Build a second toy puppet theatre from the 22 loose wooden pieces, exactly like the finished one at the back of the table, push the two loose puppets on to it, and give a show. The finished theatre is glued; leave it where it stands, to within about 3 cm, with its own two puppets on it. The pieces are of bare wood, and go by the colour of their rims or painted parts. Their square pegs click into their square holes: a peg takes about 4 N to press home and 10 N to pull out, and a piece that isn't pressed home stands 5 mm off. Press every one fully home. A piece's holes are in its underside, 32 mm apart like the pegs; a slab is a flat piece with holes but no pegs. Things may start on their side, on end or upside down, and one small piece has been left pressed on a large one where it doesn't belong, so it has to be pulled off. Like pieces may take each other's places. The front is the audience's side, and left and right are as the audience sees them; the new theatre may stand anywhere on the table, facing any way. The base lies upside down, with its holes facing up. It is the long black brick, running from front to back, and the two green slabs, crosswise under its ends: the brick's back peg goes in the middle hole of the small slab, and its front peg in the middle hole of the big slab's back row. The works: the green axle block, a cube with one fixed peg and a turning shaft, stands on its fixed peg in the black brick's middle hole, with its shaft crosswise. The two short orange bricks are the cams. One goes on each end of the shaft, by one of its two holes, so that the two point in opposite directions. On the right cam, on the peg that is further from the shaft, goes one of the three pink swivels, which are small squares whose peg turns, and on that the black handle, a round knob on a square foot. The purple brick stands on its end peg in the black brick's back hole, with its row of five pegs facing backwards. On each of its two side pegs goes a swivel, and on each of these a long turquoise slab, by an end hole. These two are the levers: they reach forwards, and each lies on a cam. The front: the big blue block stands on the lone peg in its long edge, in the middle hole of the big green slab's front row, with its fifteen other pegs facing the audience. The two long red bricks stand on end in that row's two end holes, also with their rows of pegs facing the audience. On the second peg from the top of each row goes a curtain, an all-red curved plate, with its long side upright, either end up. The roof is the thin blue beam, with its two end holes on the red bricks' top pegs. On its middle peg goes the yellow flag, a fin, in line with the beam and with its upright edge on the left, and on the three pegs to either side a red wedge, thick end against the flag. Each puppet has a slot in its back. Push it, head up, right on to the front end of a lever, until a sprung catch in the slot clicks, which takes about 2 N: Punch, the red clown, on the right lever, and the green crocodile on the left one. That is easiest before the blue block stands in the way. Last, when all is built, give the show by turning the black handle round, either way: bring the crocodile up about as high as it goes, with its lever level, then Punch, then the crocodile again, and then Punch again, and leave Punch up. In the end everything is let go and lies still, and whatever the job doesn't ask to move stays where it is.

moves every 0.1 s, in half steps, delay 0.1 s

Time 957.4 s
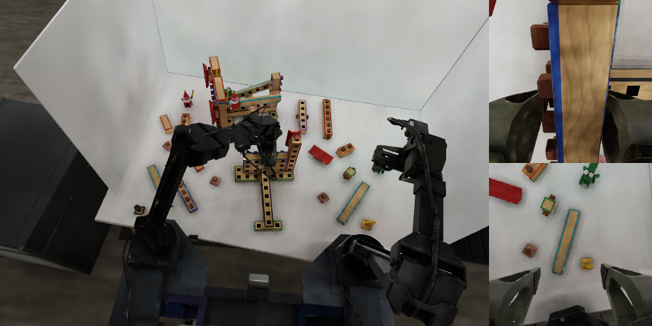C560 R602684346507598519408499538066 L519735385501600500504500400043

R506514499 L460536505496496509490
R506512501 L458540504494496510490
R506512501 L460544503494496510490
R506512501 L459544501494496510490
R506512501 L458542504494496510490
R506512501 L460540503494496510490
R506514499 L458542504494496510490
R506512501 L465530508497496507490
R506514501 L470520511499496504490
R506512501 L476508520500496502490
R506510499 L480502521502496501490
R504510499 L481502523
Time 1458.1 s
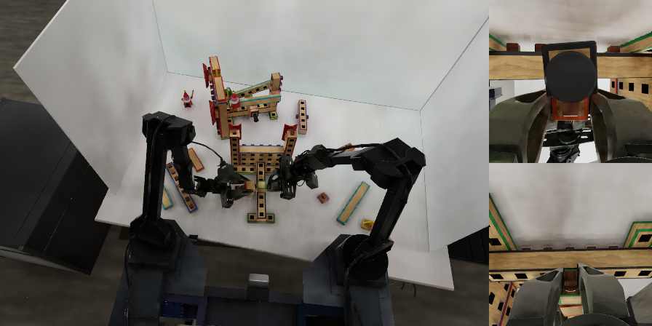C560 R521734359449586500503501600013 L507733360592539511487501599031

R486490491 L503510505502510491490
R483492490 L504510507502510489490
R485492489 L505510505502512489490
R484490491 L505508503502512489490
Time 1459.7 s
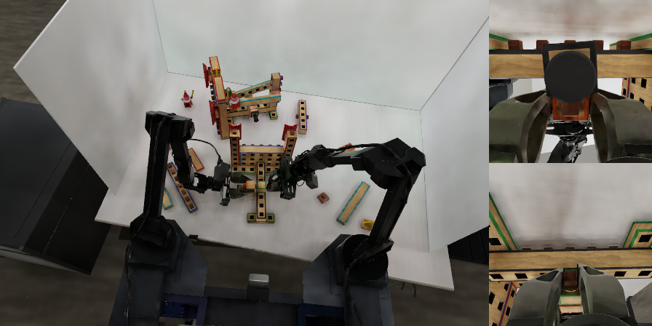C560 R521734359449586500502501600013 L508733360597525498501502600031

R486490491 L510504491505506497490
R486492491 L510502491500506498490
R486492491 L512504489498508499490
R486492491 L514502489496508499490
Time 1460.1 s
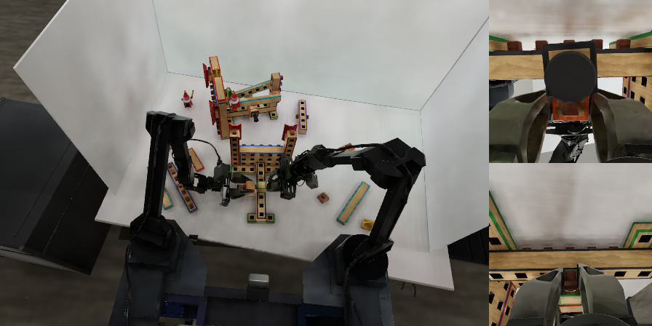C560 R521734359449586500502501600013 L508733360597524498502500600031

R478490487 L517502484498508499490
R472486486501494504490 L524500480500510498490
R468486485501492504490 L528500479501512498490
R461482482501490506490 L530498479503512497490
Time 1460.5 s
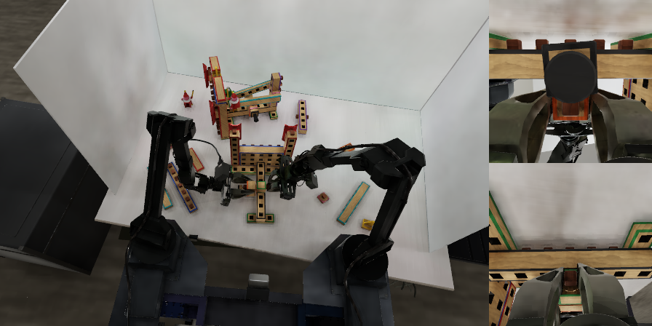C560 R521734359449586500502501600013 L509733360597524497502502600031

R455480482501490506490 L533496476503514497490
R448478479502486508490 L535496473503514497490
R450478479502488508490 L535496473503514497490
R449478477502488508490 L537496473503516497490
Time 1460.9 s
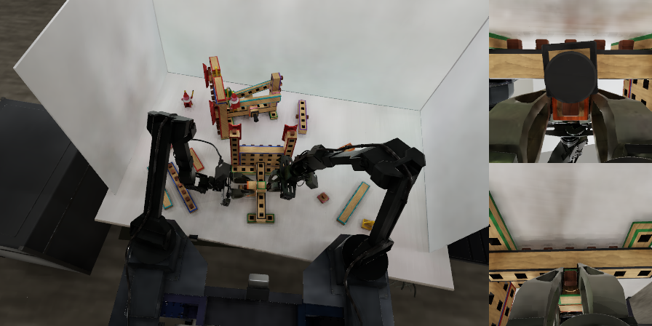C560 R521734359449586500502501600013 L509733360597524497502503600031

R450480479502488508490 L535496473503514497490
R450476479502488508490 L537494473505516497490
R450478479502488508490 L536496471505516497490
R456480479501490506490 L531496476503514497490
R461480482501490506490 L529498477503512497490
R465482483501490506490 L528496479505512497490
R466484485501492506490 L526498480503512497490
R469484489501494506490 L523500482503510497490
R474486487501494504490 L523498482503510497490
R475486489501494504490 L523498482503510497490
R477486489501494504490 L520500487504508499490
R480486492501496504490 L520498487504508499490
R484488491 L516498490503506497490
R488490493 L515500492502506500490
R488490494500498502490 L513500493
R492492494 L511500495504504499490
R497492495 L509502496
R497492497 L507502496
R497492495 L509502496
R497492497 L509502496
R497492495 L509502496
R495492497 L507502496
R495492497 L508502498
R497492495 L508502498
R497492495 L507502496
R495492497 L507502496
R493490497 L508502498
R495490497 L507502496
R495492495 L507502496
R495492497 L507502494
R497492495 L507502496
R497492495 L507502496
R497494495 L508502498
R498492499 L507502496
R495492497 L505500497
R495492497 L506502499
R495492497 L507500496
R497492495 L507500496
R495490497 L506500499
R495492495 L507502496
R497494495 L505502497
R495490497 L505500497
R495492495 L507500496
R495492497500500502525 L505502497
R495492495500500502525 L505502497
R495490497502500501519 L507500496
R495492497 L505502497
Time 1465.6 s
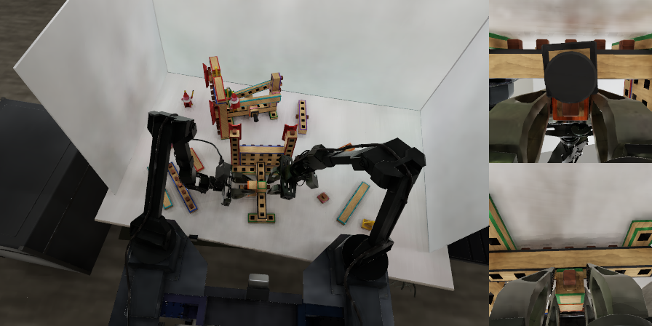C560 R521734359449586500502501600035 L510733360597524497502503600031

R495494495 L505504495
R497492497 L505502497
R497494497 L503502495
R497492495 L503500497
R497494495 L505500495
R515482494 L505500495
R534470494500498502500 L505502497
R512438499502494508525 L503502495
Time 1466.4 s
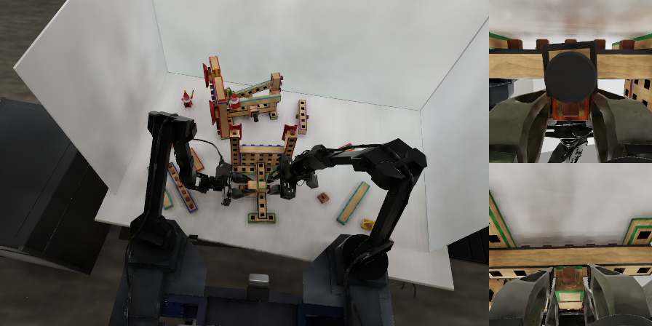C560 R521732359448586500501501600036 L510733360597524497502502600031

R484414504501494512525 L503500497
R463392500501488514514 L503502495
R455378494501484514500 L503500497
R463372484502482510500 L505502495
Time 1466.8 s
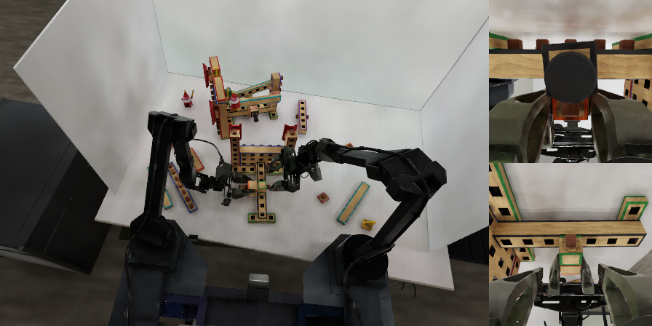C560 R520718360443582497498502600060 L510733360597524497502502600031

R470368478502482508500 L503500497
R483368473502484501500 L505500497
R493364471502486500500 L505502495
R507366478503486493500
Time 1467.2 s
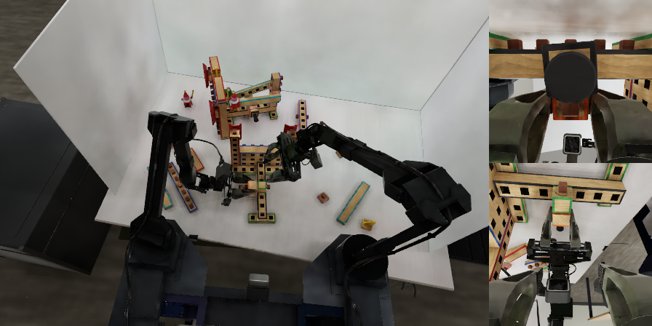C560 R516696356441580492489502599061 L510733360597524497502502600031

R521366485504488491500 L505500495
R538386520501488487500 L505502495
R550406556501490485500 L503500497
R551446578499494488500 L505502495
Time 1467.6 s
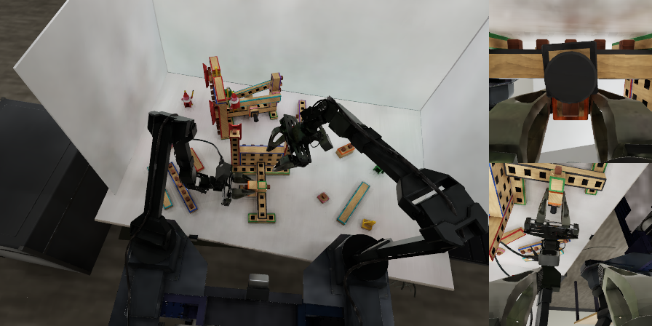C560 R519675356447584487481503598061 L510733360597524497502502600031

R546474582499496494500 L503502497
R539490579499494496500 L505500495
R527492553 L505500497
R528500551500496500500 L505502495
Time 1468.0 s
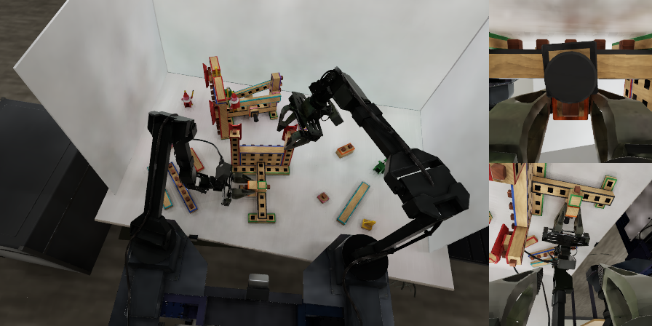C560 R527671369451586484478505597061 L510733360597524497502502600031

R530504559 L503500497
R540508573500496500500 L505502495
R531504552 L505502495
R532506548500496502500 L505502495
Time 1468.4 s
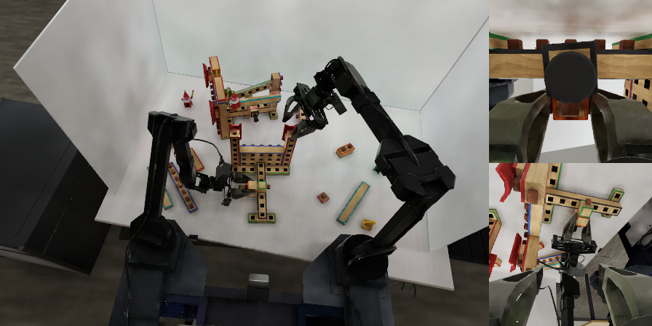C560 R532673379452586482475506597061 L510733360597524497502502600031

R539510553 L505500495
R548516563499496502500 L505502495
R536506547 L503502497
R537510543500498502500 L503500497
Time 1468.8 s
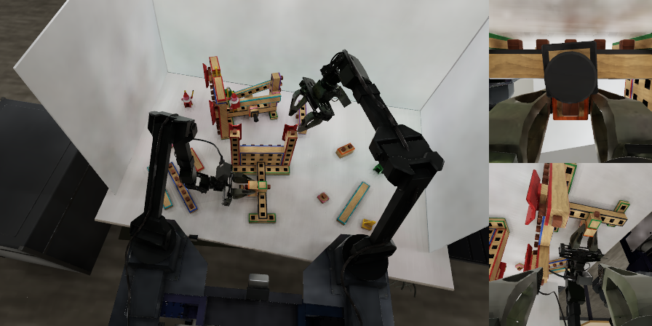C560 R539677388452585480473508596061 L510733360597524497503502600031

R541516546501496504500
R551520552501494504500 L501502496
R542510539
R545512535501498504500
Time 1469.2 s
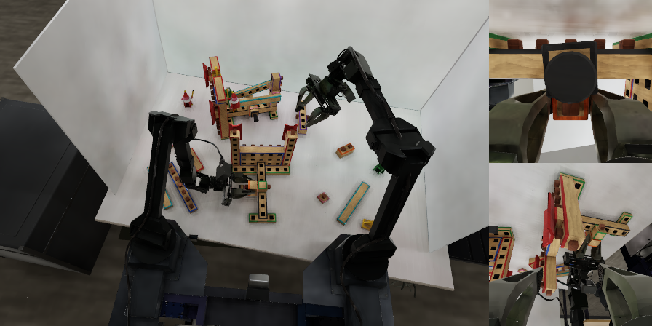C560 R546681396451584477470508595061 L510733360597524497503502600031

R547518536 L501502498
R558522544501496504500
R545512533 L503500497
R548512530503498503500
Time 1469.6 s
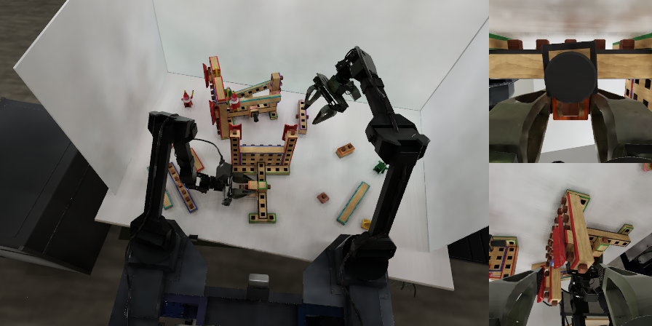C560 R554687402450583475467509594061 L510733360597524497503502600031

R552518529501496504500
R560524535501496506500 L501502496
R547512526 L501502496
R550514521503500503500 L501502496
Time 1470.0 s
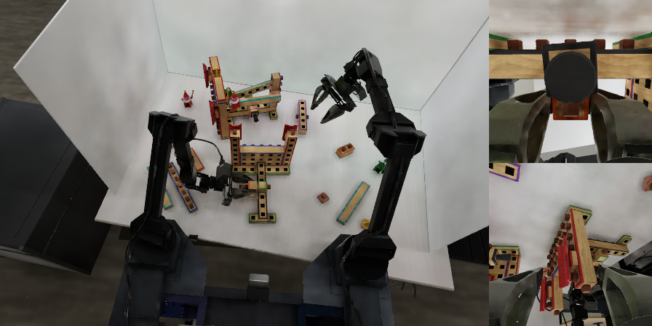C560 R562693407448581473465509593061 L510733360597524497503502600031

R556518522503496505500
R563528524501496506500
R550514519
R553514514503500505500 L501502496
